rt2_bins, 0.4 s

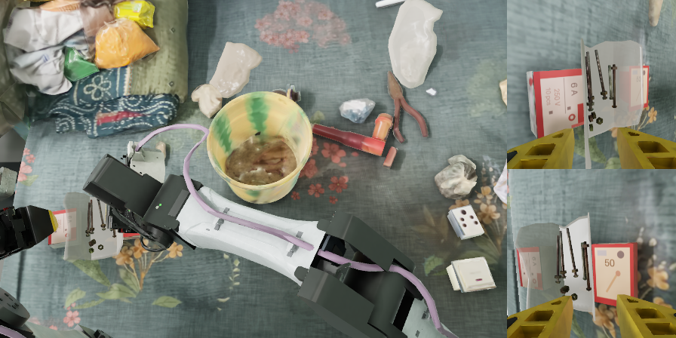R 246 257 80, 25 49 -83, 12 -87 -48, 31. L 216 393 86, 39 -48 -79, 13 -82 56, 29. Camera 1 7 875, 37 6 -93, 3 -100 -5

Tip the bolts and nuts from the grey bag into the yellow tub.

0 130 139 108 127 128 127 181 133 120 112 130 128 127 184
